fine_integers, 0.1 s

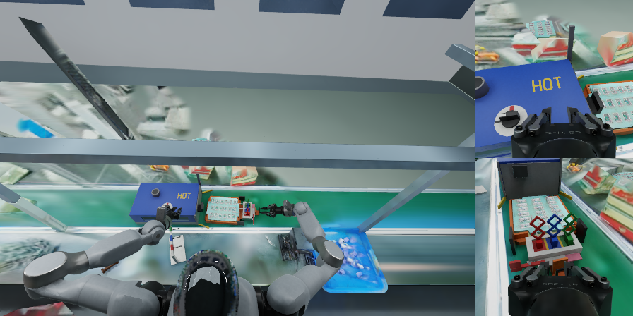R 567 -248 76, 27 77 -58, 95 -32 1, 25. L 495 274 237, 74 -12 -66, -15 -99 1, 27. Camera -62 -48 1348, 66 -2 -75, 0 -100 3
56695,-24798,7584,-19474,-14106,-10150,2461,49489,27428,23708,27922,-2100,12565,2742

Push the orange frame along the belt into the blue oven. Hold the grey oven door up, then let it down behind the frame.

55523,-26724,6722,-20906,-12386,-11053,2561,49670,21798,20910,28252,-1469,12839,2800
